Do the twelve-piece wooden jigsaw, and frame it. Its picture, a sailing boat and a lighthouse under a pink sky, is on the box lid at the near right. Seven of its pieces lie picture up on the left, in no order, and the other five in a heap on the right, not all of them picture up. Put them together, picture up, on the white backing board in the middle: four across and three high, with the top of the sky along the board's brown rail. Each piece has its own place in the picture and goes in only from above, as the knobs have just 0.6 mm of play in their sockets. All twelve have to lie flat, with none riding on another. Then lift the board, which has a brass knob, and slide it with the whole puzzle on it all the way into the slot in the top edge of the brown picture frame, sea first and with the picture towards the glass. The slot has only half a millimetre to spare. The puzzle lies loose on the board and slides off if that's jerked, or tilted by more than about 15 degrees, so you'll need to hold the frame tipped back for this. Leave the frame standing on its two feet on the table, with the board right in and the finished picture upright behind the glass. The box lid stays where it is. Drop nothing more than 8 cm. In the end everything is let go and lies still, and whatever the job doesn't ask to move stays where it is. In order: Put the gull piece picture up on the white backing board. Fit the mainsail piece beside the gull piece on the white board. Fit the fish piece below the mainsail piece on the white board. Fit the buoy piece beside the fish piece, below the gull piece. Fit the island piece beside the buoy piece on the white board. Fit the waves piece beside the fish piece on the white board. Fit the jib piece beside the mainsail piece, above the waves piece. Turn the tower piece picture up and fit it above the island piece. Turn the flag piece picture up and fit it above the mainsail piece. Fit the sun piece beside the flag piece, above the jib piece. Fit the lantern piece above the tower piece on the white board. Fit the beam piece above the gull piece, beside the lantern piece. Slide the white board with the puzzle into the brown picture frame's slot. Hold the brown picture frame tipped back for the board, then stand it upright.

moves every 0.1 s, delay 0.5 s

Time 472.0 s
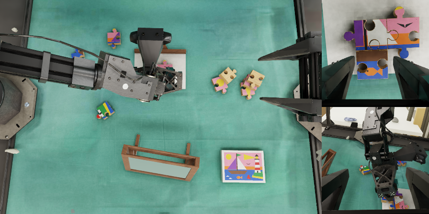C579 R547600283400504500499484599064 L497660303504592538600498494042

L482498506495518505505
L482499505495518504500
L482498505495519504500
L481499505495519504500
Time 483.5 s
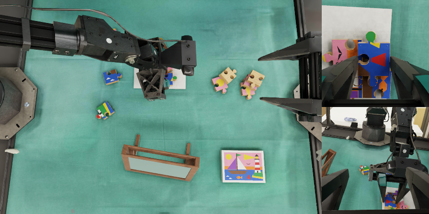C579 R547600283400504500499484599064 L506661302537593501504499400035

L502495500
L502495500
L501497500
L501498500
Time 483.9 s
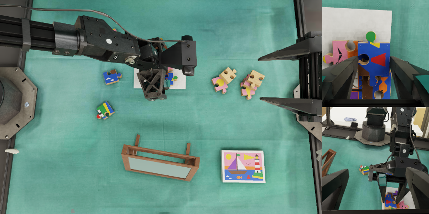C579 R547600283400504500499484599064 L506660302538593501504500400035

hold
hold
hold
hold
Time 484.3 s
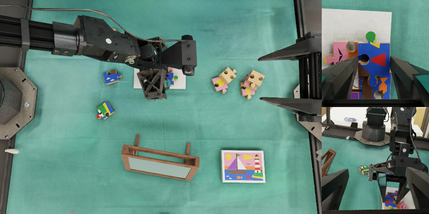C579 R547600283400504500499484599064 L507660302538592501504500400035

L500500500500501500490
L500501498
L500502498
L499503498
L499503498
L498504498
L497505498
L497506498
L497506498
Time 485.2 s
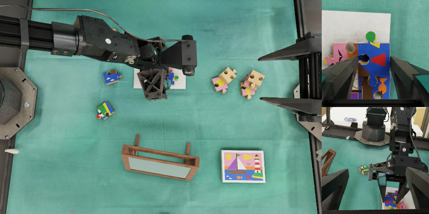C579 R547600283400504500499484599064 L507659301539592501503500400035

L497506498
L496506499
L496506500
L497505499
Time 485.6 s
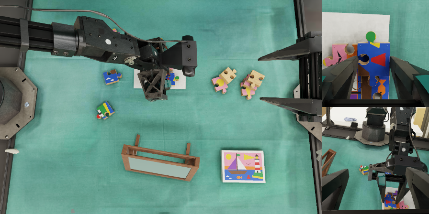C579 R547600283400504500499484599064 L507659301540592501503500400035

L497505499
L498504500
L498503500
L499503500
L499503500
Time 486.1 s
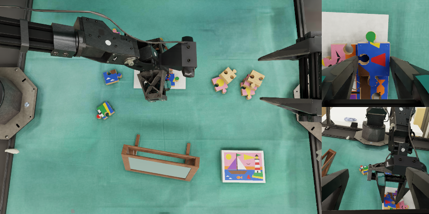C579 R547600283400504500499484599064 L507660301540592501503500400035

hold
hold
hold
hold
hold
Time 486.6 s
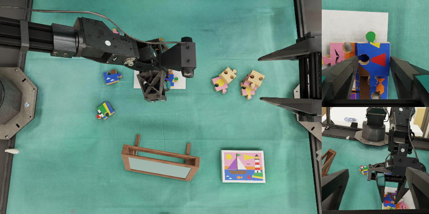C579 R547600283400504500499484599064 L507660301539592501503500400035

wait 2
L500501501
L499504500
L499505501
L498505500
L498503500
L498502500
hold
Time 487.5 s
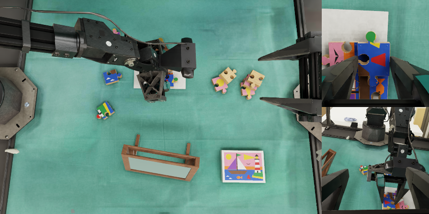C579 R547600283400504500499484599064 L507661301539592501503500400035

hold
hold
hold
hold
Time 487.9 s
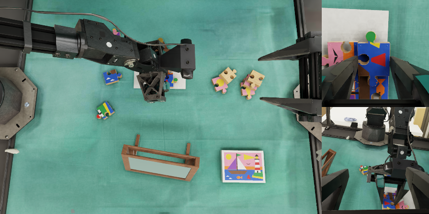C579 R547600283400504500499484599064 L506662301539592501503500400035

hold
hold
hold
hold
L501500500500500500514
L501500501500500500507
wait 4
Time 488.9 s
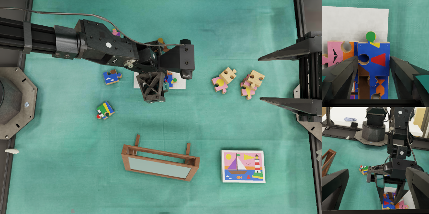C579 R547600283400504500499484599064 L506662300539592501503500400037

hold
hold
hold
hold
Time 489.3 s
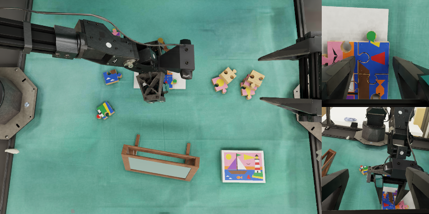C579 R547600283400504500499484599064 L506663300539592501503500400041

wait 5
L501495500500500498500
L502490500
L499486498500499498500
L495483497500497498500
L483485491500492498500
L469492485500488500500
L473496486500491500500
L471497485500491500509
L466498485500488501509
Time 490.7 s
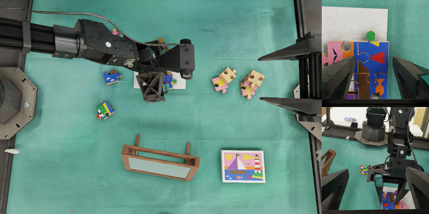C579 R547600283400504500499484599064 L506660301540592501504500400041

L466498485501489501505
L465499483501489501500
L462499483501488500500
L465500485501489500500
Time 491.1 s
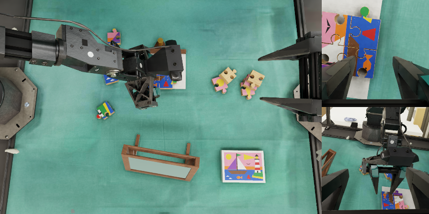C579 R547600283400504500499484599064 L497659296538592506518499402044

L464501485501489501500
L463502485501489501500
L465502486501490501500
L476502491501495501500
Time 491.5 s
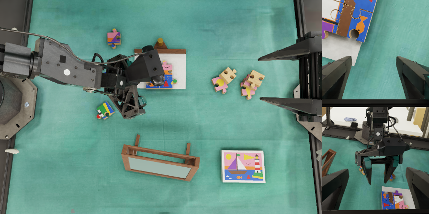C579 R547600283400504500499484599064 L485658290536592512536498407049

L479502494501495501500
L479503495501494501500
L479503494501495501500
L482504495502496502500
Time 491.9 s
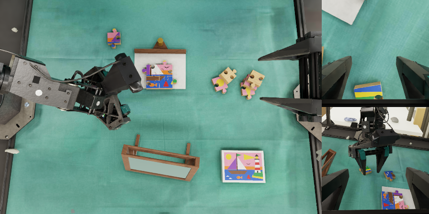C579 R547600283400504500499484599064 L475658284535592518550498413049

L484504497502497502500
L486504498501497502500
L486504498501497501500
L487503499501497501500
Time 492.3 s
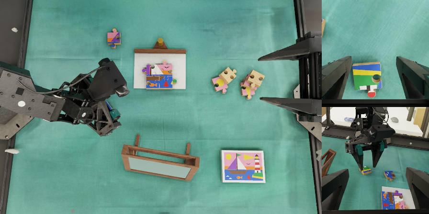C579 R547600283400504500499484599064 L469657282534592520556497417049

L487504499501498501500
L488504499
L491504501
L493504502
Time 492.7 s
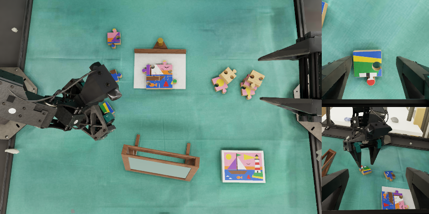C579 R547600283400504500499484599064 L466657280533592522560498420049

L494504502
L494504502
L494504502
L496503502
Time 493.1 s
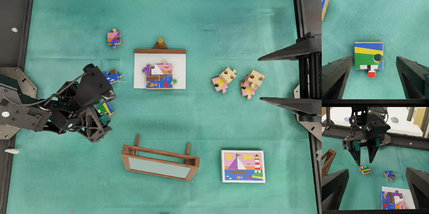C579 R547600283400504500499484599064 L464657279533592522561497421049

L498501501
L498501501
hold
hold
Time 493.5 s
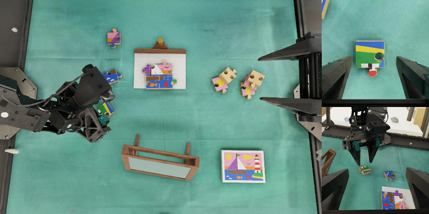C579 R547600283400504500499484599064 L463658279532592523561498421049

hold
hold
L500505500
L500510500
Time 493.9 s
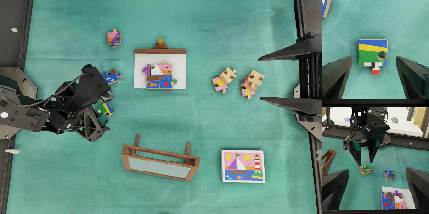C579 R547600283400504500499484599064 L462658280532592523561499421049

L499513500
L499512500
L499509500
L498509500
L499509500
L499511500
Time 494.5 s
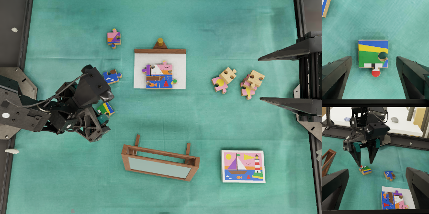C579 R547600283400504500499484599064 L462660280532592523562498421049

L499509500
L499506500
L498504500
L499503500
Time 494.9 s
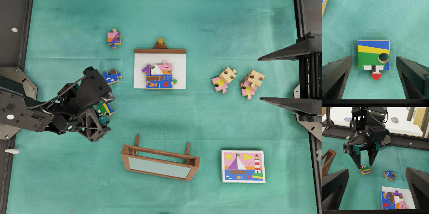C579 R547600283400504500499484599064 L462663280532592523562498421049

L499503500
L499503500
hold
hold
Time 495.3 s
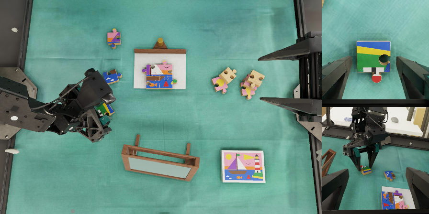C579 R547600283400504500499484599064 L462665280533592523561498421049

hold
hold
L500500500500500501478
L500500500500500500478
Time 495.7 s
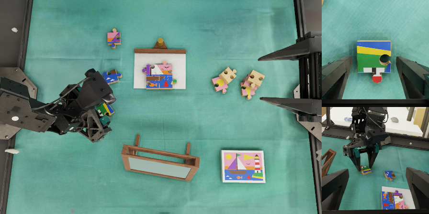C579 R547600283400504500499484599064 L462665280532592523561499421049

L501499500500500500488
L501499500501500500491
L500500500501500500491
L501499499500500500491
L502497499499499499490
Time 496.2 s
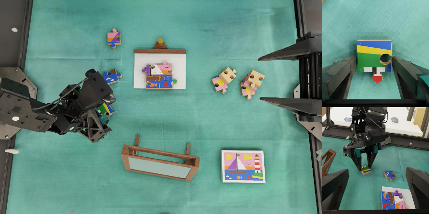C579 R547600283400504500499484599064 L462665280532592523561499421037

L503496499
L503489499
L503483500
L508479501500503499490
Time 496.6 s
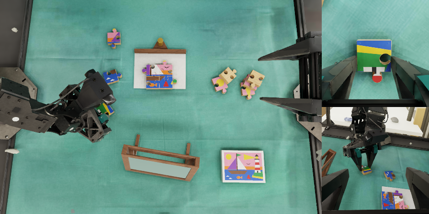C579 R547600283400504500499484599064 L462665280532592524561500421037

L512477502500506500490
L516482504500512502490
L518486506499516504490
L520491507499517505490
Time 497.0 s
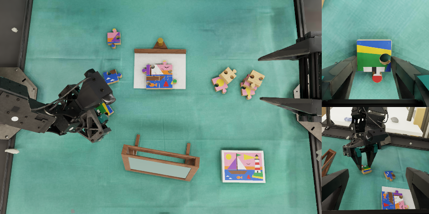C579 R547600283400504500499484599064 L461663280531592524562500421037

L522493507499517505490
L523495507499518504490
L523496507498518504490
L523496507498518504490
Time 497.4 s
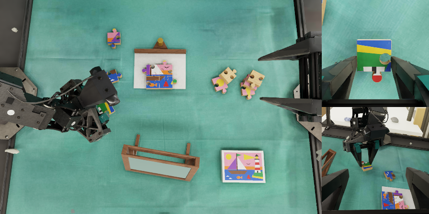C579 R547600283400504500499484599064 L465658280530593519547503412037

L523495507498518504490
L523495508498518503490
L524494507498519502490
L525494507498519501490
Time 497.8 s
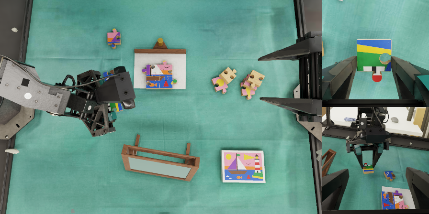C579 R547600283400504500499484599064 L471657283526596512522506403037

L524494507498519501490
L524494508497519501490
L524493508497518501490
L524493508497518500490
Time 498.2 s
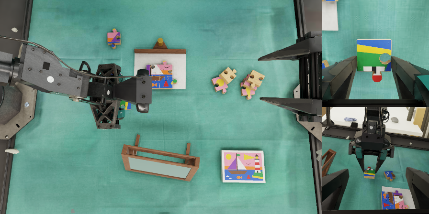C579 R547600283400504500499484599064 L478657285522598504495505400037

L524492507497519500490
L524492508497519499490
L525492508496519499490
L524492508496519498490
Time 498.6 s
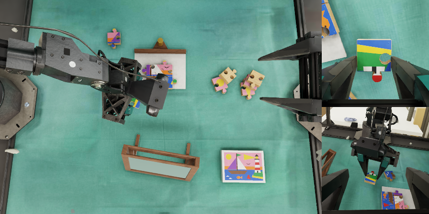C579 R547600283400504500499484599064 L485657287518598496468502405037

L524491508496519498490
L525491507496519497490
L524491508496519497490
L524491508495519497490
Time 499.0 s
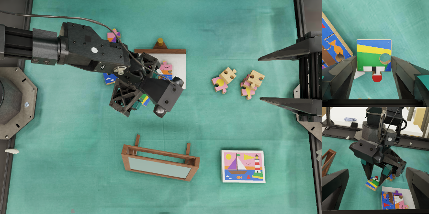C579 R547600283400504500499484599064 L492657289513598488443498418037

L524490508495520496490
L525489508495519496490
L524489508495519495490
L524490507494519495490
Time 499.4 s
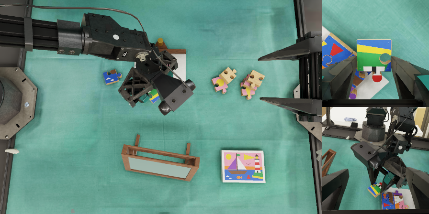C579 R547600283400504500499484599064 L499656291509598481423495436037

L524489508494519495490
L523488508494519494490
L522488508494518494490
L517488505495512495490
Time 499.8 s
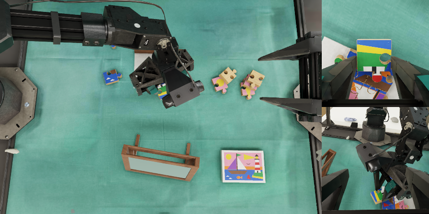C579 R547600283400504500499484599064 L506656293504596474409493459037

L513491506495510495490
L512492507496510495490
L510492508497508495490
L507493507498503496490
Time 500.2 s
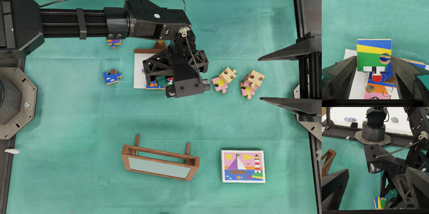C579 R547600283400504500499484599064 L513656295500594467401495485037

L504494506498500496490
L503495506499500497490
L502495506499499497490
L501497507
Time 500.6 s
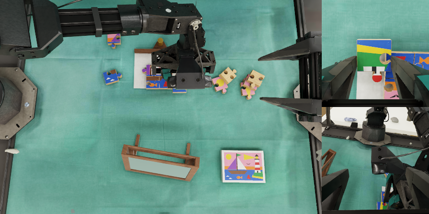C579 R547600283400504500499484599064 L516657297497593463400497498037

L501495505
L501494503
L501493502
L501492501
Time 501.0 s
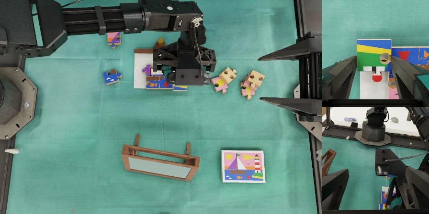C579 R547600283400504500499484599064 L516659298498593462400498499037

L501492501
L501492501
L501491501
L501492501
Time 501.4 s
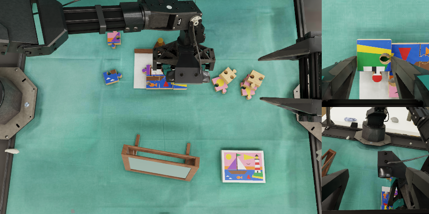C579 R547600283400504500499484599064 L516659299498593462400498499037

L502492501
L502493500
L502495500
L501497500
L501497500
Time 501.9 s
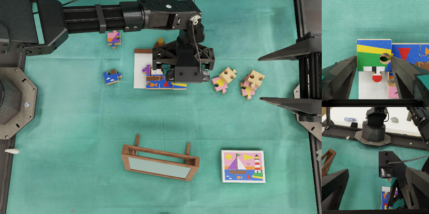C579 R547600283400504500499484599064 L516659300499592461400498498037

L501498500
hold
hold
hold
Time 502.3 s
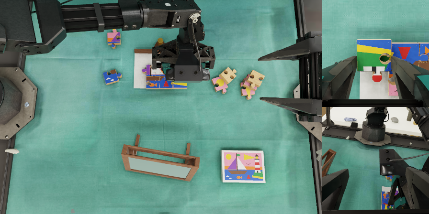C579 R547600283400504500499484599064 L516658300500592461400499498037

L500503500
L500506502
L500508502
L499509502
L498509502
L497509503
L497510503
